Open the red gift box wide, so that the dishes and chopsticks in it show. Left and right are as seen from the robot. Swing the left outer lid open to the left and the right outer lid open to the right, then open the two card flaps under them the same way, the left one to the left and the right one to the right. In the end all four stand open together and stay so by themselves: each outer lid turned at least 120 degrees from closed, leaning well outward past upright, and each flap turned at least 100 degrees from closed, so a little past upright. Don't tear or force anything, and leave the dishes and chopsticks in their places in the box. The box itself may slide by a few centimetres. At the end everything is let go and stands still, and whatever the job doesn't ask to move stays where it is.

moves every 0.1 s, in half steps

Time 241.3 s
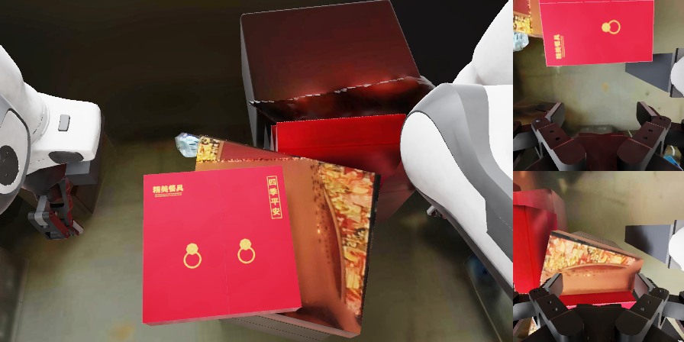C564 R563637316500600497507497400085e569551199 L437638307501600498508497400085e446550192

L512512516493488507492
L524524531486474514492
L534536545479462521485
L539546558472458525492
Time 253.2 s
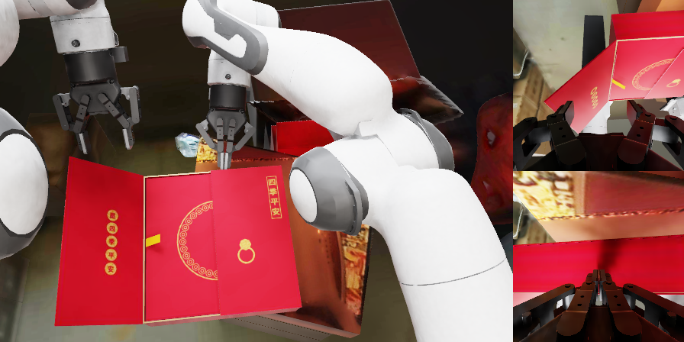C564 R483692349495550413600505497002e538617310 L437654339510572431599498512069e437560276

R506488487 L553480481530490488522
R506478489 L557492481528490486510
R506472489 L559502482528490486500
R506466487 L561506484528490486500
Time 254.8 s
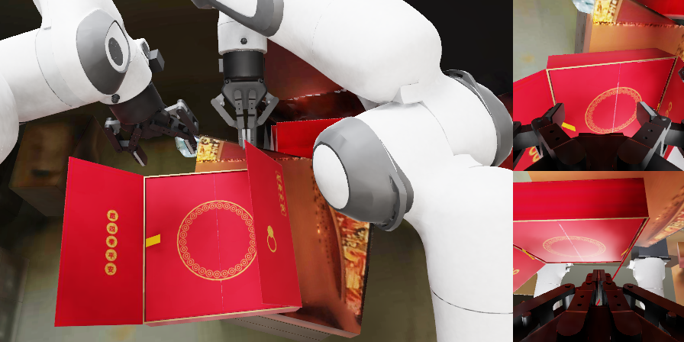C564 R496665347505553415600504508002e542593306 L463661338526594476596477513085e444545247

R596462491498494500498 L543498492522494489500
R596468491498494500498 L542496491522494489500
R600480491 L544496490522494489500
R602490493 L544498490522494489500
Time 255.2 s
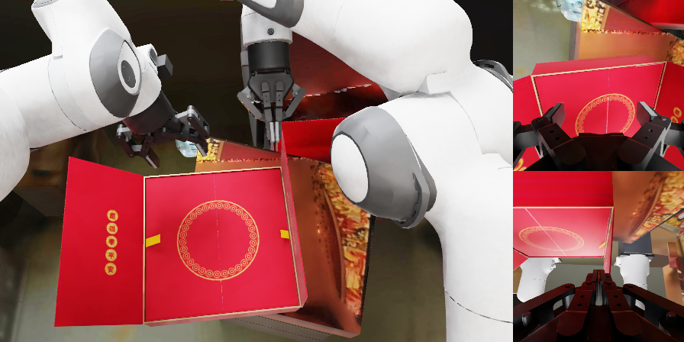C564 R510661349508553416599504512002e547588304 L468662338529595486595473512085e445544242

R594498492 L542496491520494489500
R594510492 L545508492520494489500
R594522494 L547516492520494489500
R573522494 L541516493515494490500
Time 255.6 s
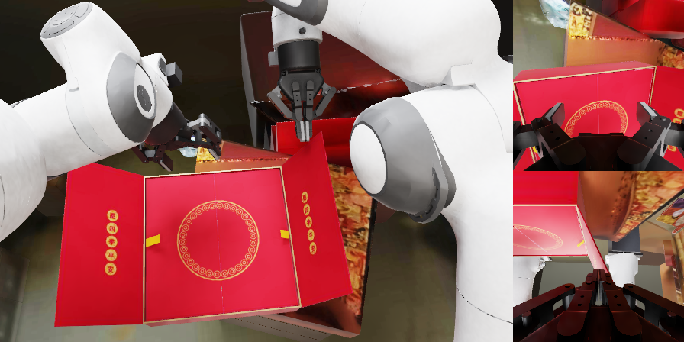C564 R523662350509551415599504513002e551585304 L473665338532595495594469510085e446544239

R553524493 L545528492513494492500
R539520493 L549534496513494492500
R549498494510502501498 L553540499513494492500
R565476499518502502498 L552544501513496492500
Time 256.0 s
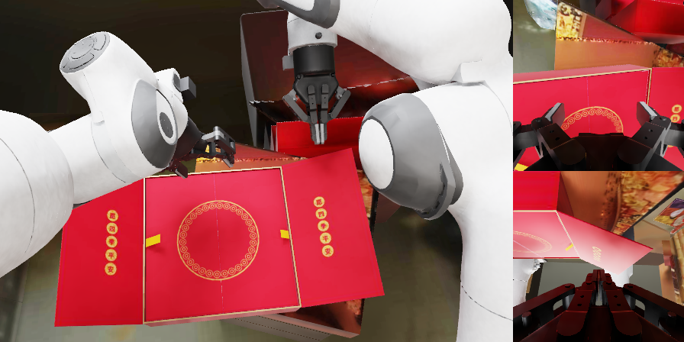C564 R530665350509552415599504513002e554584304 L480670337533594503594467509085e448544240

R573460500522504503498 L546544502511496491500
R584446493526504503498 L539552507507496493500
R588444488527504506498 L531558508503496494500
R585454481526504505498 L527558512501496494500
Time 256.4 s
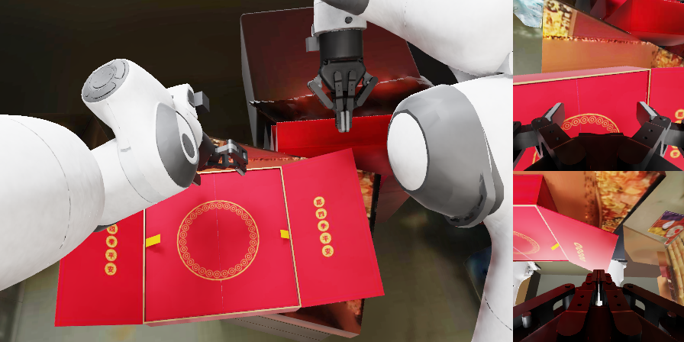C564 R539658353508561421599503513002e557576299 L484676336534594506594466507085e449544243

R587460471527504506540 L522552513499496494500
R587466465528504504540 L520546513499496494500
R584472461528504504540 L518536515499496494500
R584472459528504504540 L518526519501496494500
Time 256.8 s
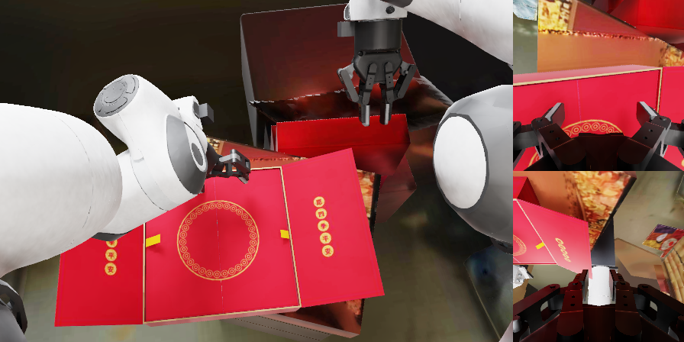C564 R553651352507572431599503513032e563563288 L485683335534594506594466507085e449546249

R586470457529504506540 L518520519501496494500
R582472459529504506540 L517518520501496494500
R584472459529504506536 L518512519501496494500
R584472461529504506524 L516510518501494494500
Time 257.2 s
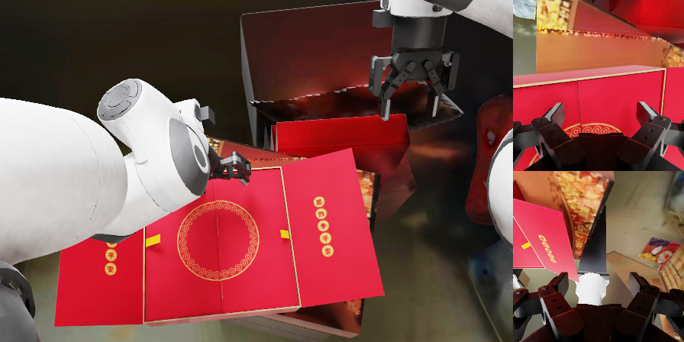C564 R565645350505581441599503513078e566554276 L485685336534594506594466507085e450547251

R578476462527504506513 L516506518499494494500
R557486465522504505500 L516506518499496494500
R547490468518504502500 L516506518499496494500
R540496473516504502500 L516506516499496494500
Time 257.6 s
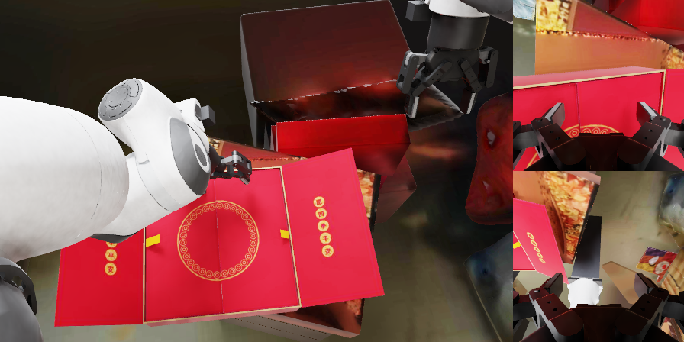C564 R574640347503586449599503512085e569549266 L486685336534594506593465508085e450547252

R537498477516504502500 L514506514499496494500
R535498478514504504500 L509506511
R533500478514504504500 L501504506
R529500478512502504500 L500504502
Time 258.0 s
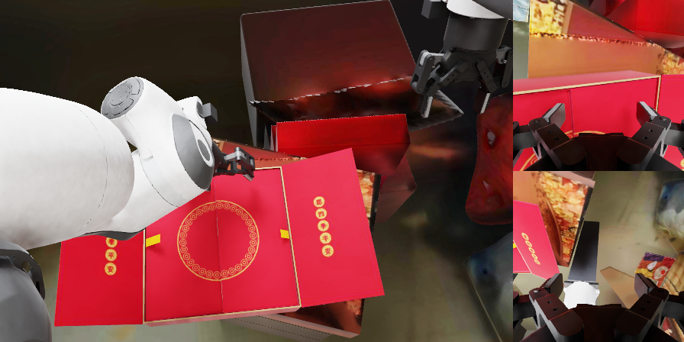C564 R579639346503589454599503512085e569547262 L488686338536593507592463510085e450547254

R525502479512502504500
R523502479510502503500
R523502479510504503500
R521502481510504501500
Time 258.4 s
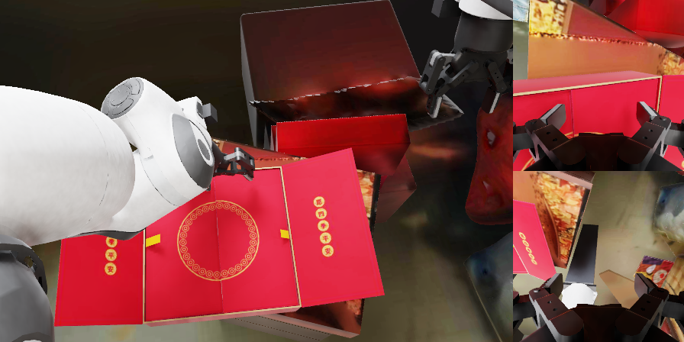C564 R581637346502590457599504513085e570546259 L488686338536593506592463510085e450548254

R517506482508504501500
R512508483506504503500
R508510483
R508510485
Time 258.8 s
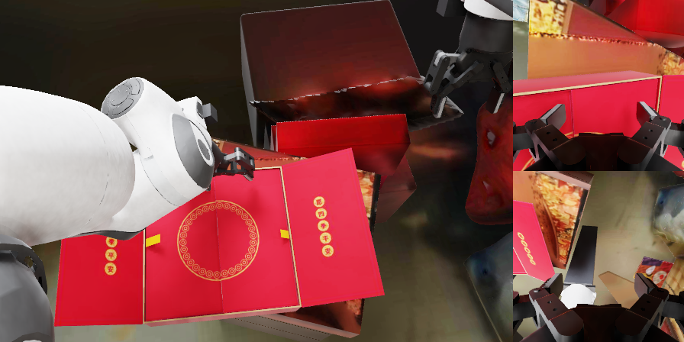C564 R582637345502591458599503513085e570546258 L488686338536593506592463510085e450548254

R508510485
R508510487
R506508487
R502504488
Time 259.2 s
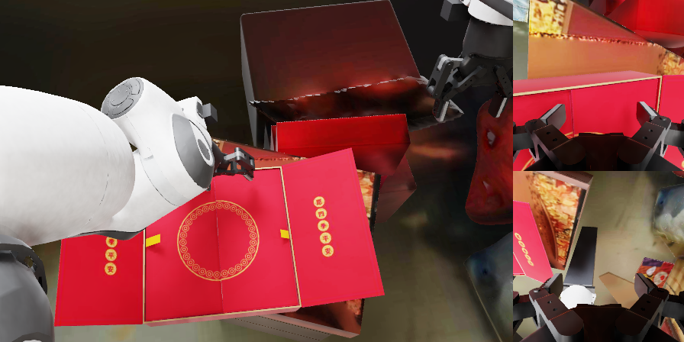C564 R584638344502591459599503512085e570545256 L488686338536593506592463510085e450548254

R497502494
R494500499
R494500503
R493500505
